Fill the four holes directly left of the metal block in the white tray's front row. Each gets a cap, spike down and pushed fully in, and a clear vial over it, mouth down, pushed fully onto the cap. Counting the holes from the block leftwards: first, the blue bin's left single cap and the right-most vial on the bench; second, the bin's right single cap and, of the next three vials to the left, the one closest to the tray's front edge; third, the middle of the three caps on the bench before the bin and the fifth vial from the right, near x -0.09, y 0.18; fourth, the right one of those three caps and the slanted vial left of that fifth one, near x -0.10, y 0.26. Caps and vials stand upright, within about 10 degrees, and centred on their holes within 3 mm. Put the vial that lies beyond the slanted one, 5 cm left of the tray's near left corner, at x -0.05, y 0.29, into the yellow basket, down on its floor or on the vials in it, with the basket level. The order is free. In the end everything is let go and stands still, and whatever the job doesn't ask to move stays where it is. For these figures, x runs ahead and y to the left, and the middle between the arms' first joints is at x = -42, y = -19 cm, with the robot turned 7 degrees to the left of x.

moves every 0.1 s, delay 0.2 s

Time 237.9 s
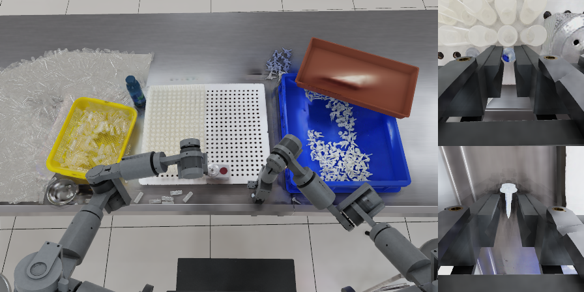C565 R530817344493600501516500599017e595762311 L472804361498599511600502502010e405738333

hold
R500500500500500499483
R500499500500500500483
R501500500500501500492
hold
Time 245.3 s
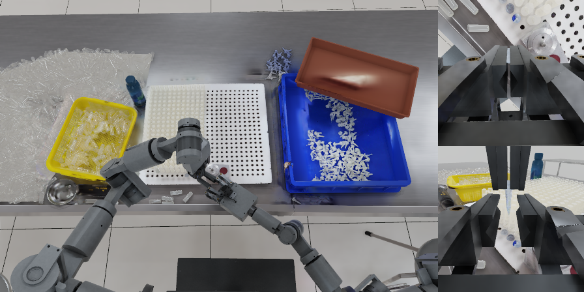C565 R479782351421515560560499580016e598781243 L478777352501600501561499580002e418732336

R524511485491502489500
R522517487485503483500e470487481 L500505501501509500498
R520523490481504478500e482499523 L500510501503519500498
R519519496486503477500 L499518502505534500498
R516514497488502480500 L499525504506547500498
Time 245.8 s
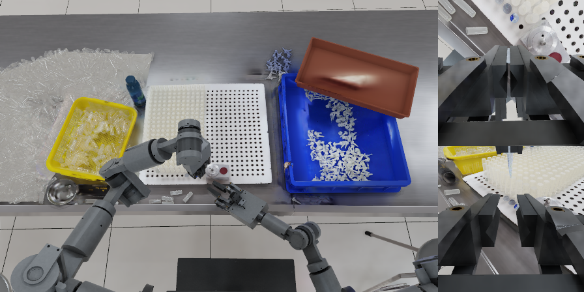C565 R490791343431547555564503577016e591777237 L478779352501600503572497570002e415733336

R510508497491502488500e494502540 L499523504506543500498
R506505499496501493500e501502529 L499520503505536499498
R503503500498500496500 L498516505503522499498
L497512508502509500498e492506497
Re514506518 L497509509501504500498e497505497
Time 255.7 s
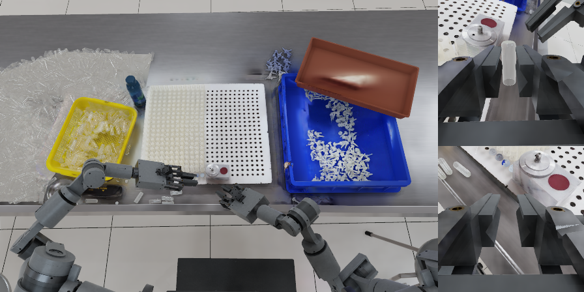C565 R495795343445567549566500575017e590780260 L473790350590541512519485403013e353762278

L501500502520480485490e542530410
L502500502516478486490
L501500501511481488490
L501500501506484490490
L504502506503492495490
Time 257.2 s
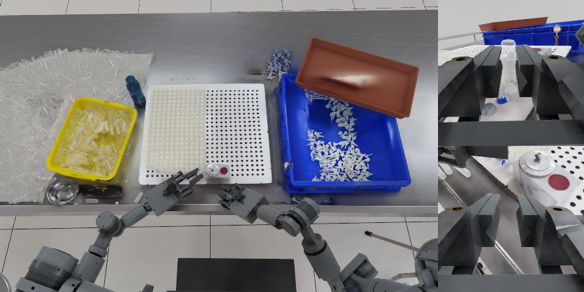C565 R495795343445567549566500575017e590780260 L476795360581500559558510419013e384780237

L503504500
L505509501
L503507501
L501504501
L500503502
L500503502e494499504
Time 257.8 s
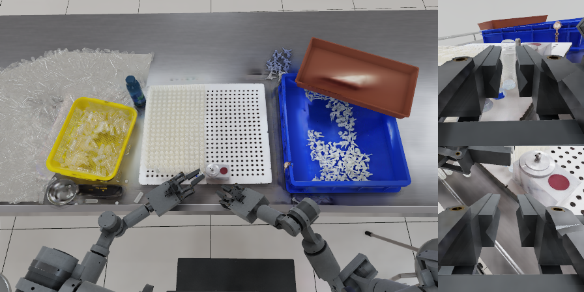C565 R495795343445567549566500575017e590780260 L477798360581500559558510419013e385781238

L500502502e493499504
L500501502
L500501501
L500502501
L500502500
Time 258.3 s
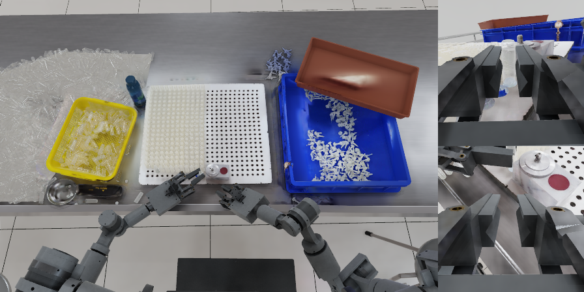C565 R495795343445567549566500575017e590780260 L477799361581499559559510420013e384781239

L500503499
L500502500
Le495499501
Le495499501
hold
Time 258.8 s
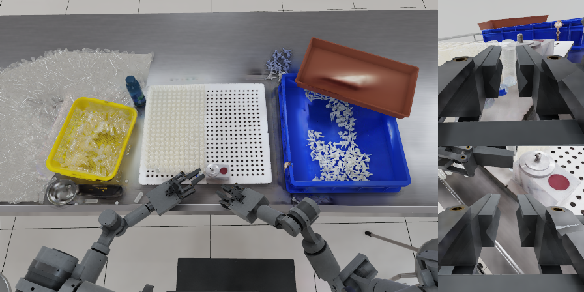C565 R495795343445567549566500575017e590780260 L477799361581499559558510419013e384781240

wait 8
L499500500
L499501500
L500501501
L500502500
L500503500
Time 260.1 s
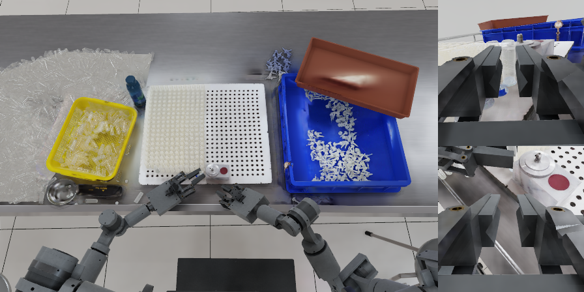C565 R495795343445567549566500575017e590780260 L477799361581499558558510419013e384781240

L500502500
Le495499501
Le495499501
L499502501
hold
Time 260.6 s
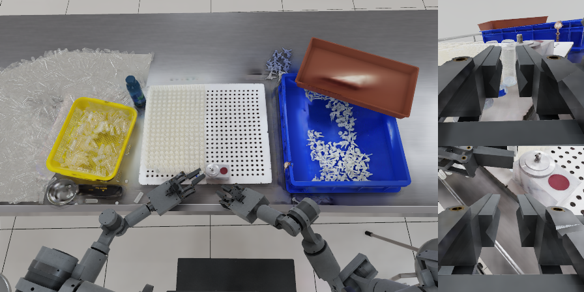C565 R495795343445567549566500575017e590780260 L477799361581498558558510419013e383781240

hold
L497499498
L495498496
L497499497500500501514
L499501499500500500506
hold
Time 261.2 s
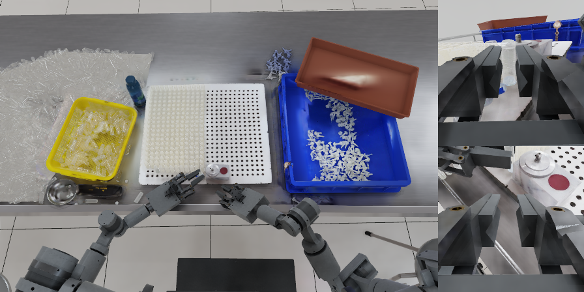C565 R495795343445567549566500575017e590780260 L477799360581499558558511419014e382780240

hold
hold
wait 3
L494497496
L488494491
L484486488
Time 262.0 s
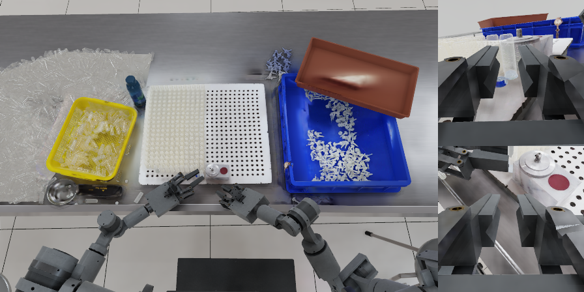C565 R495795343445567549566500575017e590780260 L475800359581499559558510419019e380779238

L481478487
L481482488496503502500
L483488489493506504500
L488496493485512508500
L494501496477518510500
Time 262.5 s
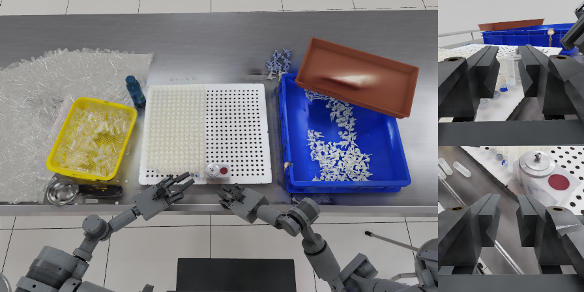C565 R495795343445567549566500575017e590780260 L466790353583504555555506417019e364771242

L494500499475517513505e434447590
L494501499472515514505e461450585
L493501499470511516507e477451581
L492499501470506517505
L493500500471499519507
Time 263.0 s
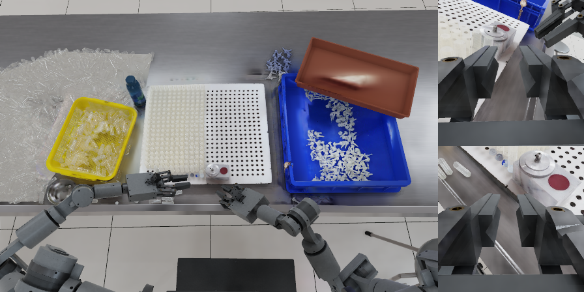C565 R495795343445567549566500575017e590780260 L464792351589543517535463414023e337749278

L494499501471494521506
L492499501476488523508
L492500501480483526506
L491501501488480526508
L492500502494477526506e537494538
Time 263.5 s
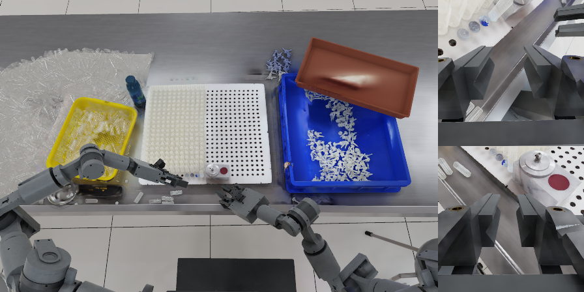C565 R495795343445567549566500575017e590780260 L460793348563578497567444452033e344733309

L492502501499478526510e549500539
L493502500502479527508
L493503499498483526512
L494504499494486525509
L493512497494492515508e541503513
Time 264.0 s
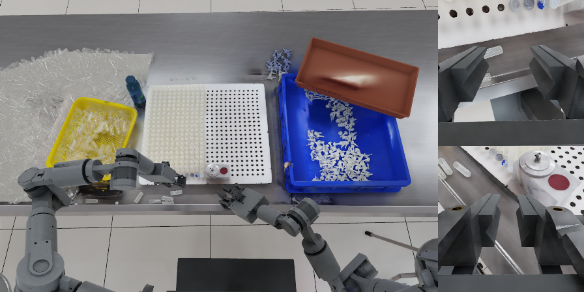C565 R495795343445567549566500575017e590780260 L454796348516598508599485493045e365729329

L494519497495497505500e512513497
L495520496497498502500
L499516499
L500508500
L500502500
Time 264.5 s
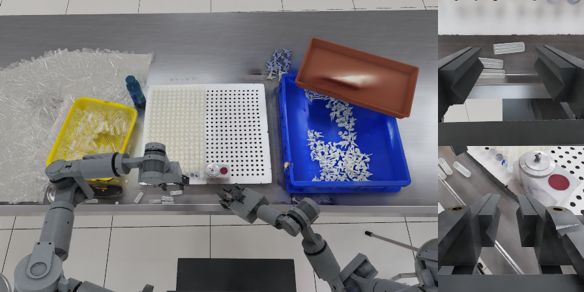C565 R495795343445567549566500575017e590780260 L452804347501600501600499503051e379730334

hold
hold
L500507501500501500500
L501515501500502500500
L501519500
L500521500
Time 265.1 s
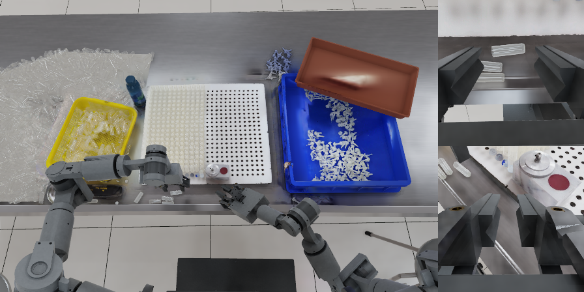C565 R495795343445567549566500575017e590780260 L452807347501600501600499501051e379732333

L500517500
L500513500
L500510500
L500509499
L500508499e502509495
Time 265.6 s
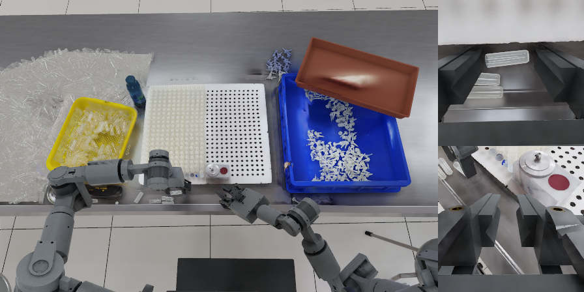C565 R495795343445567549566500575017e590780260 L452816347501600501600499501051e379736331

L500508500e501508495
L500505500
hold
hold
hold
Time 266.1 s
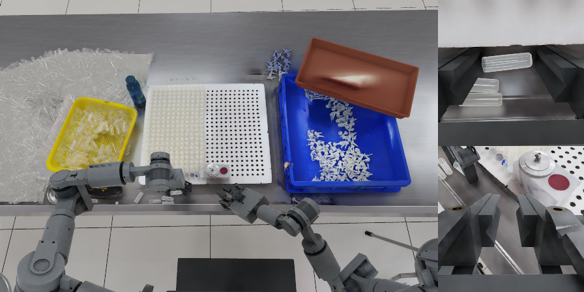C565 R495795343445567549566500575017e590780260 L452818347501600501600499501052e379738329

L500499500500500500484
L500498500500500500484
L501498500500500500488
L502499499500501500495
L500498499500500500494
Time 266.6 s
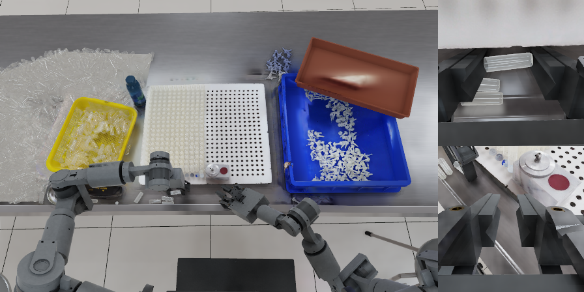C565 R495795343445567549566500575017e590780260 L452818347500600501600499501043e379738330

L500499500500500500494
L500500500500500500505
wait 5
L501498499500504500500
L502495498500507500500
L505497496500516500500
L507499494500525500500
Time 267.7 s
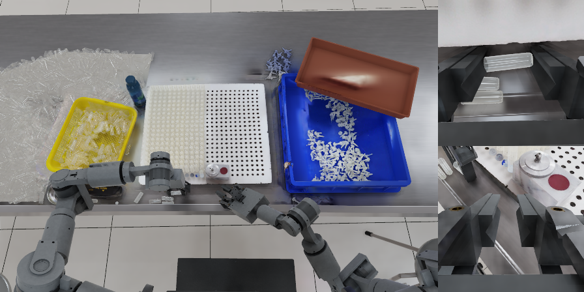C565 R495795343445567549566500575017e590780260 L452817347501600501600499496043e379737330

L505502495500516500500
L502504498500507500500
L501503499
hold
hold
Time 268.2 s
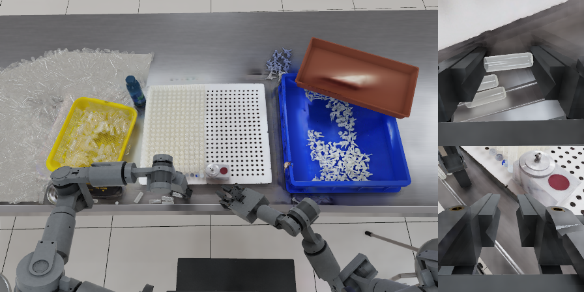C565 R495795343445567549566500575017e590780260 L454817345501600501595500470043e380736331

hold
L500500500500500500514
L500500500500500500511
L500500500500500500508
hold
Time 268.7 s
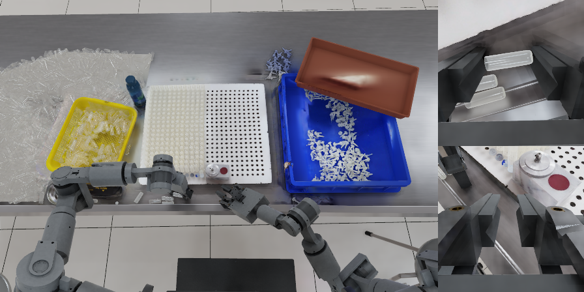C565 R495795343445567549566500575017e590780260 L454817345501600501595500470052e381736331

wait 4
L500489500
L500478500
L501470501500502500500
L501465501500504500500
L502475500499524501493
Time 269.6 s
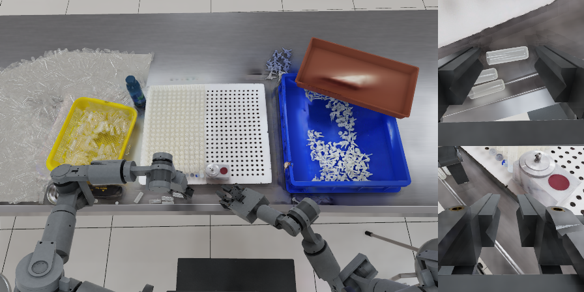C565 R495795343445567549566500575017e590780260 L455810344500600500595500469052e382733333

L503486499499544503493e513490508
L504488499499548503488e516492508
L505488499498548503493
L504490500498549504489
L504492499499549504493
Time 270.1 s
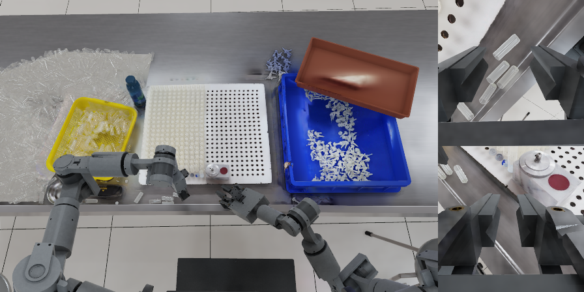C565 R495795343445567549566500575017e590780260 L456800344496600500548502412039e386726338

L504495499499542503490
L502497500499536502495e508500501
L501502500499523501495e504506498
L501507499499512501500
L500511500500506501500
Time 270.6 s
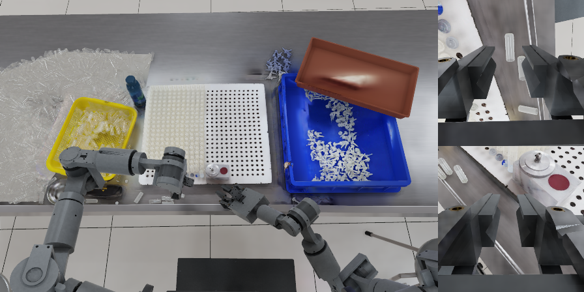C565 R495795343445567549566500575017e590780260 L457798343491600503475501403027e392722340

L499514500
L499509500
L500502500
hold
hold
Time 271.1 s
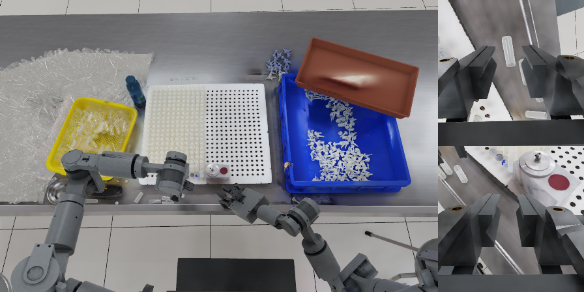C565 R495795343445567549566500575017e590780260 L457803343490599503470500405026e392725339

L499505501500492500500
L499509502500484500500
L499516501500490500500
L498521500
L498520500
L498517500
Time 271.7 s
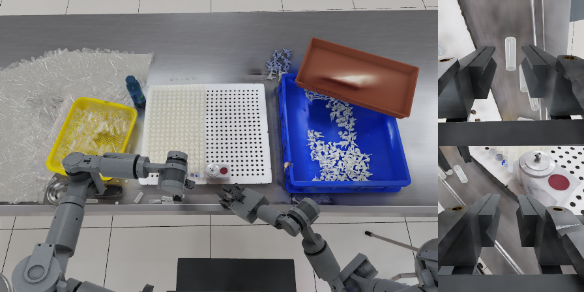C565 R495795343445567549566500575017e590780260 L457809344490599502484501401026e392727338

L498513500
L499510500
L499509500
L499508500e498509495
L500504500e499507496
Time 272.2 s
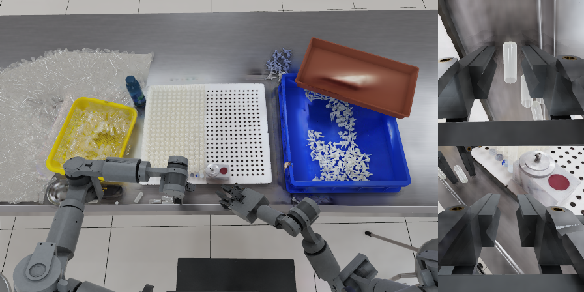C565 R495795343445567549566500575017e590780260 L457816344490599502484501401026e391731336

hold
hold
hold
L500500500500500500474
L500501500500500500474
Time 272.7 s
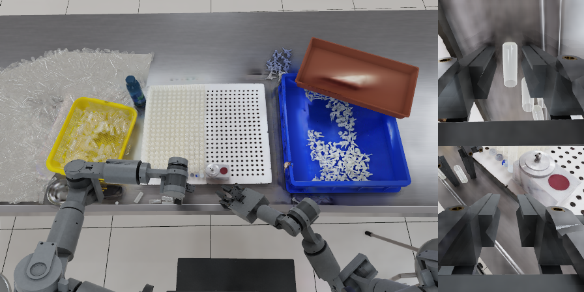C565 R495795343445567549566500575017e590780260 L456817344490599502484500401026e391733335

L500500500500500500486
L500500500500500500488
L500500500500500500487
L500500500500500500487
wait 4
L501489499
L502479499
L505464501
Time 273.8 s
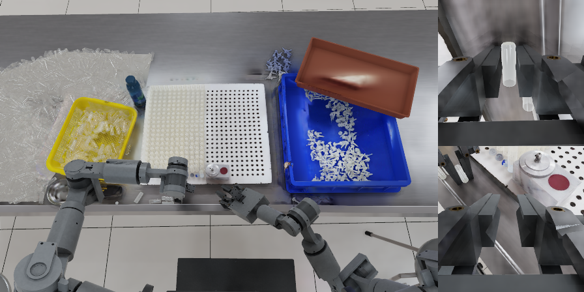C565 R495795343445567549566500575017e590780260 L456816344489599502484500401013e390731336

L507453501
L509465503503496489490
L510480504505493478490
L506489503499492473490e432524470
L506492502493492469490e427529457
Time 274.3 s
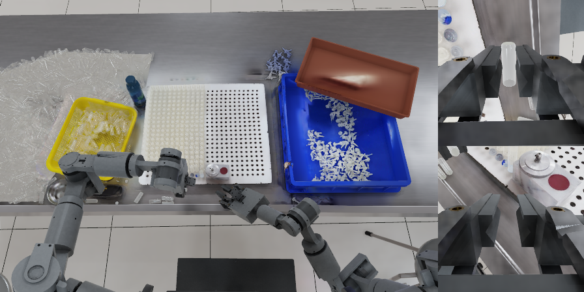C565 R495795343445567549566500575017e590780260 L461798345506600506490506401013e383728334

L505495501488494469490
L506494501485497470490
L506494502488498469490
L508494502493499468490
L507497502501494470490
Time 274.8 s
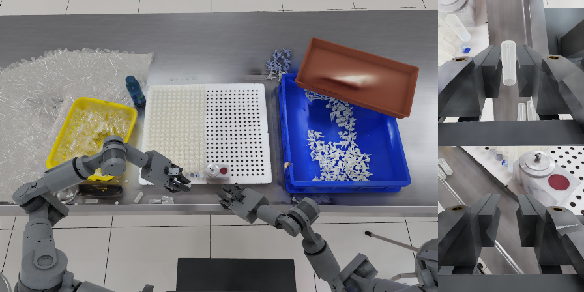C565 R495795343445567549566500575017e590780260 L466793346562578491495492400013e353741311

L507496503507489471490
L505499501511484475490e488540417
L504500502512479478490e500540409
L502500502512475482490
L502501502510472485490
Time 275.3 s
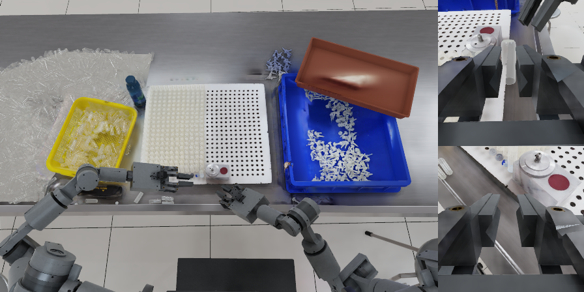C565 R495795343445567549566500575017e590780260 L469790350591537518516509402013e346757275

L502501501509472486490
L501500502508472486490
L502500501505476488490e567520426
L500502500501481490490e575513437
L503504505500490494490
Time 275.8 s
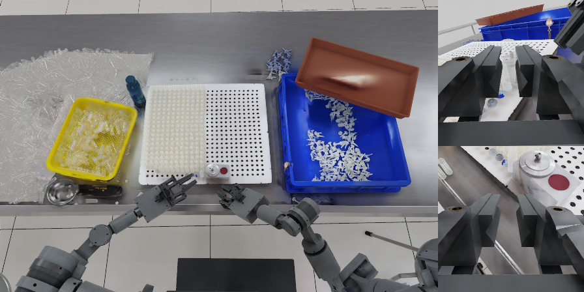C565 R495795343445567549566500575017e590780260 L470789351575507565564516425013e363771234

L507506511499497496490
L505508514
L504510513e506506513
L503510511e502505512
L502508510
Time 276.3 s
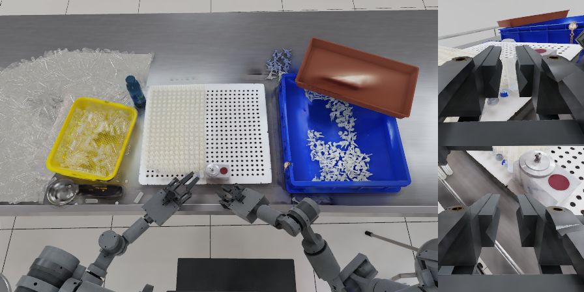C565 R495795343445567549566500575017e590780260 L472793356569503572571513431013e382776224

L501504506
hold
hold
hold
hold
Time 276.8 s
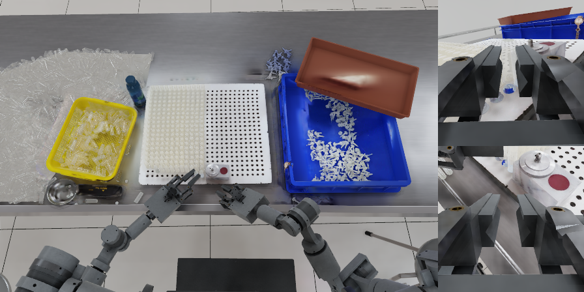C565 R495795343445567549566500575017e590780260 L472796359569503572571513431013e384778227

L500502500
L501504501
L501505501
L500505501
L500504502e495500504
L500503502e493500505
L499502502
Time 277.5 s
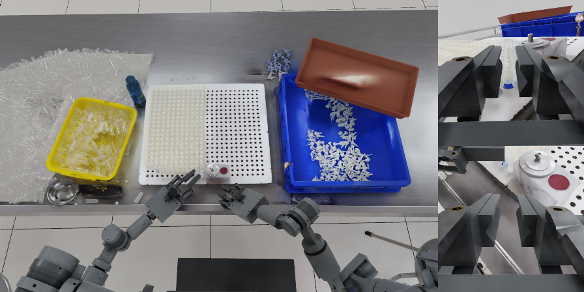C565 R495795343445567549566500575017e590780260 L473798360569502572571513431013e385778228

L500501502
hold
L500502501
L500503500
L500503499
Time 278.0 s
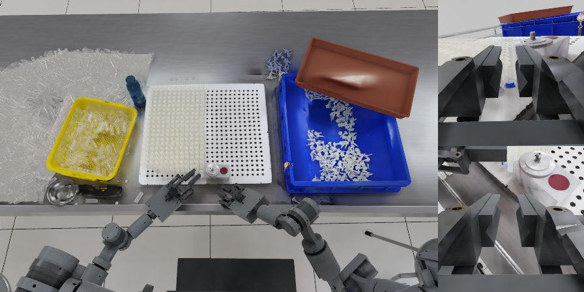C565 R495795343445567549566500575017e590780260 L473799361569503572571513431013e384778229

Le496499501
Le494499502
hold
hold
hold
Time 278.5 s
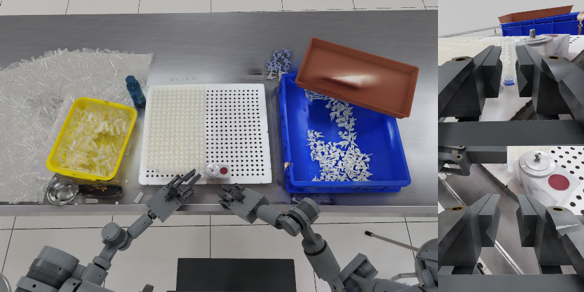C565 R495795343445567549566500575017e590780260 L473799361569502572571513431013e384778230

L500501500
L500502500
hold
hold
hold
hold
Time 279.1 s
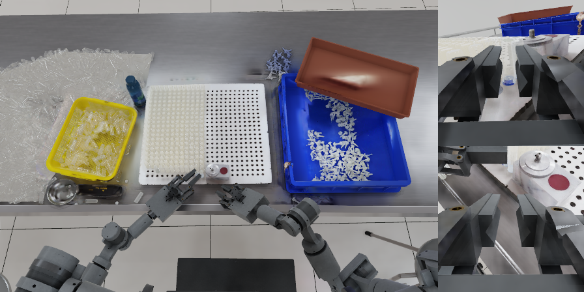C565 R495795343445567549566500575017e590780260 L473799360569502572571513431013e384779230

hold
L499500499
L498500499
L499500499500500501514
L500499500500500500506
L499500500
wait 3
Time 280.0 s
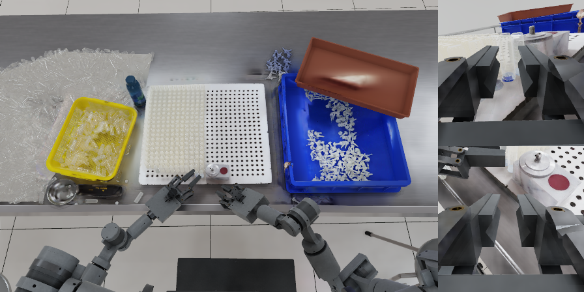C565 R495795343445567549566500575017e590780260 L472800360569503572571513431019e382778229

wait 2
L495498494
L490495489
L487484487
L486475486
L484473486
L483474486
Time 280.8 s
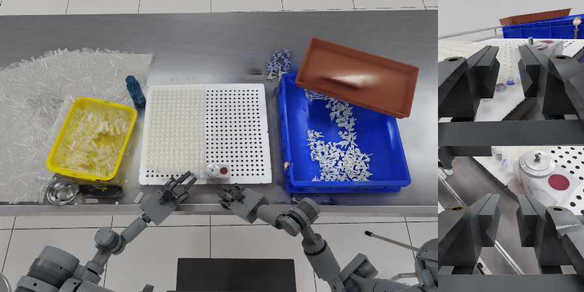C565 R495795343445567549566500575017e590780260 L467793355569502572572512431019e372773229

L489486491497510506500
L495497496494520510500e392453593
L496501500492525513500
L495500504489528514500
L494498509489528515500e475446590
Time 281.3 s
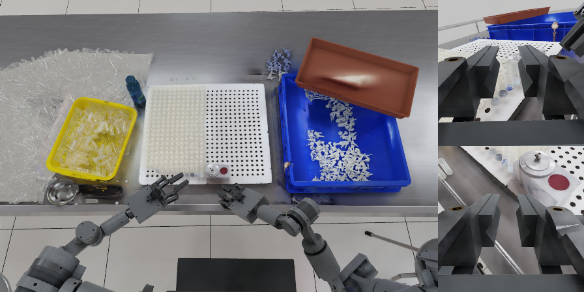C565 R495795343445567549566500575017e590780260 L463787350584517552551510414019e342756252

L497497512487526514500e502468574
L498499515486524516500
L498499517484522518500
L500496522484518521504
L500496523484514524500
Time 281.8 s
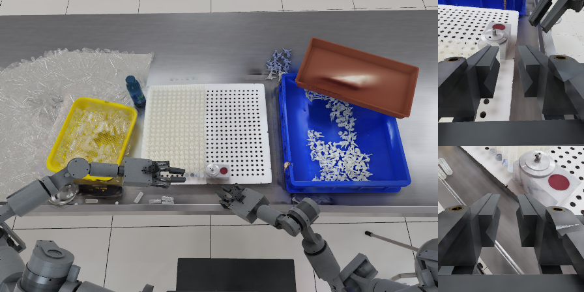C565 R495795343445567549566500575017e590780260 L461788356586551499505490401019e337732300

L497497520490509528506
L494498517494504531500
L481500500504500531506
L471500485513497529500
L462502470516499524505e486486495
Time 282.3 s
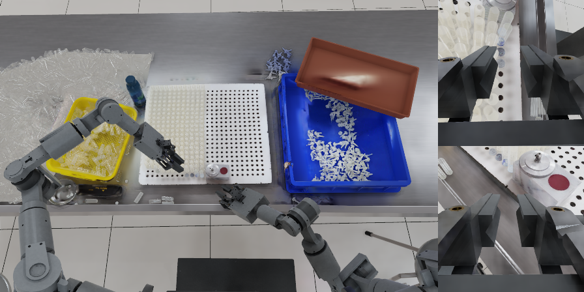C565 R495795343445567549566500575017e590780260 L457788362548585479507473404025e357717329

L459502460517501521500e485497491
L462506459512503520506
L465507463507506520505
L474512477503504514500
L482518489499503507500e503516497
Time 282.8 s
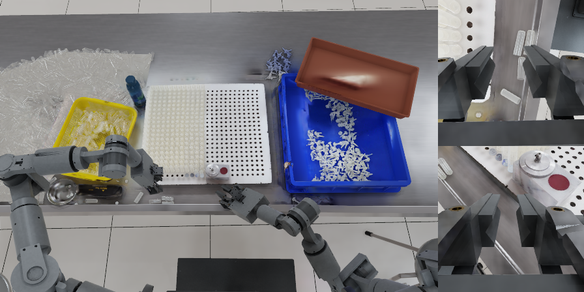C565 R495795343445567549566500575017e590780260 L436792341507600501512500401031e355712330

L490518495499501503500e500520494
L497517497
L499509499
L500502500
hold
